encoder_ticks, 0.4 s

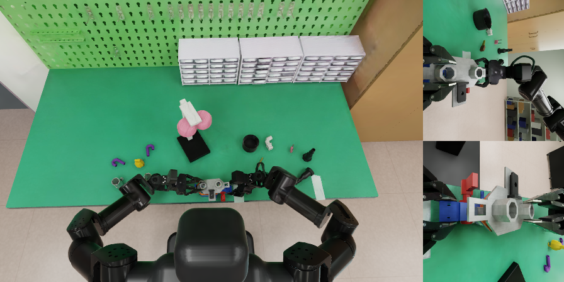R joints -33 -48 69 -94 -18 14 44, 380 -91 23, -2 67 -74, 100 3 0, 32. L joints -27 47 -66 -85 37 -15 -44, 375 43 98, 3 -96 -29, -100 -3 0, 28. Camera 28 -7 1248, 45 0 -89, 0 -100 0
1668,1506,2827,982,1838,2206,2554,32,1740,2587,1292,1079,2468,1872,1547,28

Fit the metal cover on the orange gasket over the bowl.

1668,1506,2827,982,1838,2206,2554,19,1742,2590,1294,1093,2468,1861,1538,15
